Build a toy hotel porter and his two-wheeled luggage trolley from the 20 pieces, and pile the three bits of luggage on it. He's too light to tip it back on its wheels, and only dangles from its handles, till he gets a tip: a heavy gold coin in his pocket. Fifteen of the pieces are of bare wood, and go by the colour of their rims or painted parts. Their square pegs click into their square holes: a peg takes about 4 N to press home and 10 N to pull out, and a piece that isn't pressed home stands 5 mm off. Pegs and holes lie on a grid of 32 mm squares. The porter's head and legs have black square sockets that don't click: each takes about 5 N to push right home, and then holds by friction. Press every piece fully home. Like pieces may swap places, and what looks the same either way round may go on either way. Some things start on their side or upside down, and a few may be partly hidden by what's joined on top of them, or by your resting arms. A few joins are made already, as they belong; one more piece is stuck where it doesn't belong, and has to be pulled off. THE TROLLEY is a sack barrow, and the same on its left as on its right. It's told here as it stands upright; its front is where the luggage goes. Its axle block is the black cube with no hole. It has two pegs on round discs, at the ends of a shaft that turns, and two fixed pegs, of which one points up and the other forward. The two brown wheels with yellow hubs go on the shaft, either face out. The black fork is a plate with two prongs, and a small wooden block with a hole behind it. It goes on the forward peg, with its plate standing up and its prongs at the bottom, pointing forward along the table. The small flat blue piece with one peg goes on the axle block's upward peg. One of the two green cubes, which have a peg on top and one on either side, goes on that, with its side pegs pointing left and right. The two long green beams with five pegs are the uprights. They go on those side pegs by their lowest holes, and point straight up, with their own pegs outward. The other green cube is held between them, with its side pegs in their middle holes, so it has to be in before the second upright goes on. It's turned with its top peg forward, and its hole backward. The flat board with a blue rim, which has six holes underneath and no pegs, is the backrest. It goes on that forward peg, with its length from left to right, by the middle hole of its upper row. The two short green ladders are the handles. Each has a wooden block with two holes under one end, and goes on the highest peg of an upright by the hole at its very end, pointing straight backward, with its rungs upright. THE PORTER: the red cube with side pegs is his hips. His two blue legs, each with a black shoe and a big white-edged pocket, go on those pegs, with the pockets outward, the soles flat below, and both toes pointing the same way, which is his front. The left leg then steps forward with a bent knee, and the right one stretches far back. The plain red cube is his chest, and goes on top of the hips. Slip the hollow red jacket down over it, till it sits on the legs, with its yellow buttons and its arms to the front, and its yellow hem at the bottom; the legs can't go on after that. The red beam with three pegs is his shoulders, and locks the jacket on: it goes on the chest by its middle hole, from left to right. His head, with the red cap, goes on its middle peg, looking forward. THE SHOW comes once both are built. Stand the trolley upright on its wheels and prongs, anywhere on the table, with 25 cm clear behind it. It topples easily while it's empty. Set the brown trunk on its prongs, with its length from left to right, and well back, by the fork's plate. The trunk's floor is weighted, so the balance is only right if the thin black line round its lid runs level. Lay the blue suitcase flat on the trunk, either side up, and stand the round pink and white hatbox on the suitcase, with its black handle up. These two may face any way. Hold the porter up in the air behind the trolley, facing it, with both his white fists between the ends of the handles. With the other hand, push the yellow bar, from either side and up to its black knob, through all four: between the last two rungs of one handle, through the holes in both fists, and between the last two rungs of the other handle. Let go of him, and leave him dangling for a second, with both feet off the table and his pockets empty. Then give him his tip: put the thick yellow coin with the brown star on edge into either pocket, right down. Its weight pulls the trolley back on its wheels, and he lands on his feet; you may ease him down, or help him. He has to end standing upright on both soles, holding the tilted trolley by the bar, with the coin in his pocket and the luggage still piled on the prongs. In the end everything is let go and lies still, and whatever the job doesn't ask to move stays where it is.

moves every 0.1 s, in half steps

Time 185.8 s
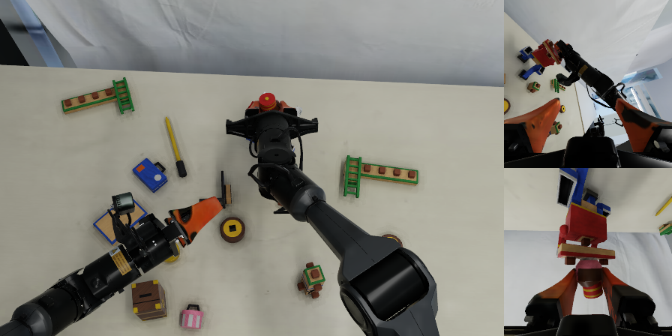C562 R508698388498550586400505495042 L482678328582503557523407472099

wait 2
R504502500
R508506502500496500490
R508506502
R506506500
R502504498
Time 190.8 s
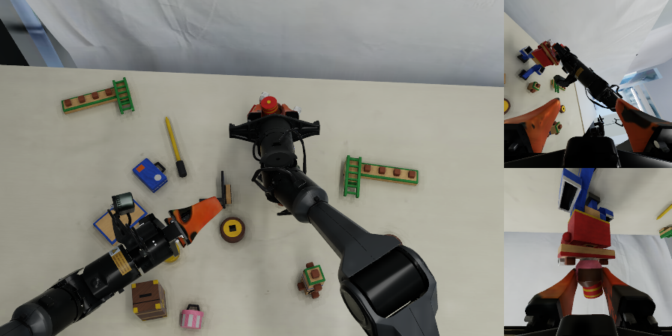C562 R509701388497550587400505494042 L482678328582503557523407472099

R509582483484502493490
R513610479477502491490
R515614477475502491490
R515608477477502491490
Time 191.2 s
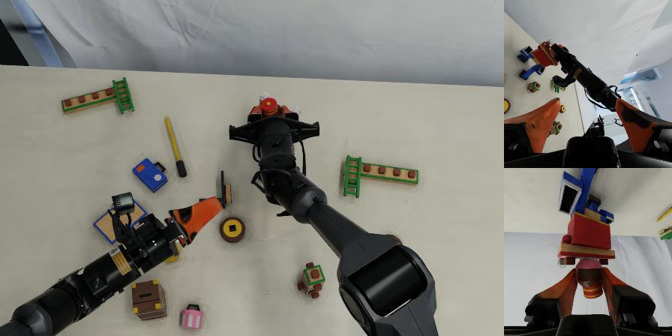C562 R509702388497550587400506494042 L482678328582503557523407472099

R515606477477502491490
R517606477477504491490
R517606477477502491490
R509560485488502495490
R502514494496500498490
R502504496498500500490
R500496498500500500490
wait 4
R500500498500500500516
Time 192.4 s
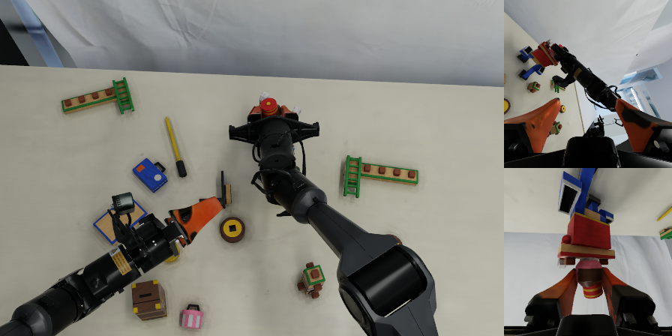C562 R509702388497550587400505494042 L482678328582503557523407472099

R500500498500500500516
R502500498500500500514
hold
hold
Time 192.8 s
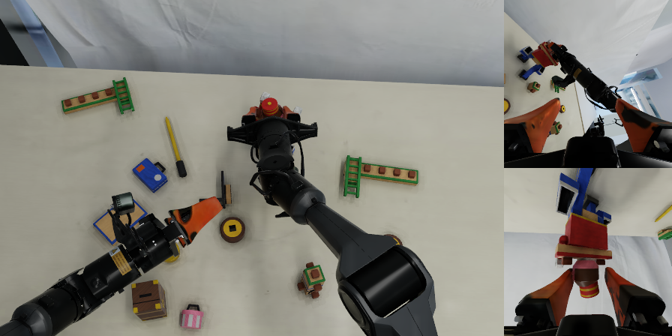C562 R508702388497550587400506493056 L482678328582503557523407472099

hold
hold
hold
hold
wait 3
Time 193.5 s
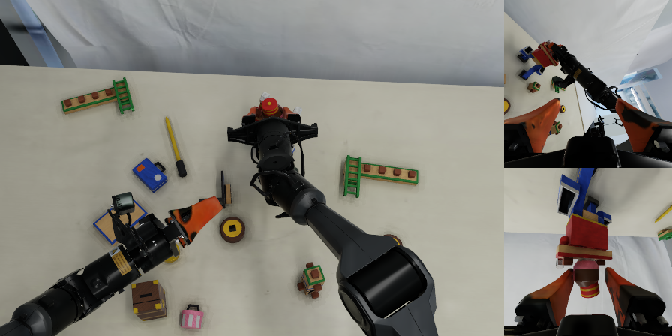C562 R508702387497550587400506493056 L482678328582503557523407472099

R501490486 L506504496504502508500
R502482470 L510510493511502517500
R501472450 L515518489518504529500
R501466438 L519526485522504539500
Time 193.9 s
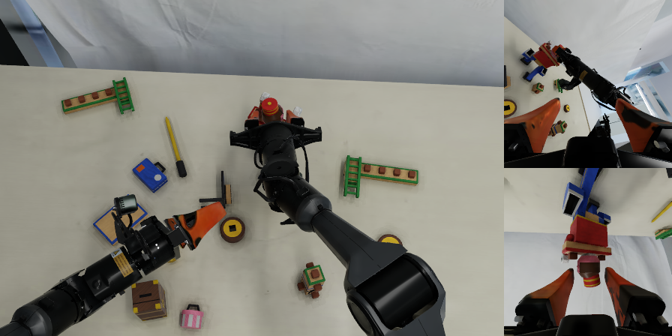C562 R509699382496550586400505492056 L483680327582508556531411466099

R500476454 L521526483526506543500
R503488476 L521526483528508545500
R502500492 L517526485528508545500
R506504498 L515528485528508545500
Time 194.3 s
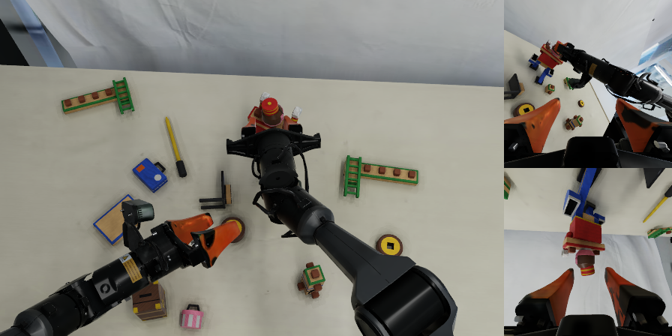C562 R507696378495549587401506491056 L486685323582519554549427453099

R506504498 L515530483528510545500
R506504498 L513530483528512543500
R504504498 L511528483526512543500
L509528481526512543500
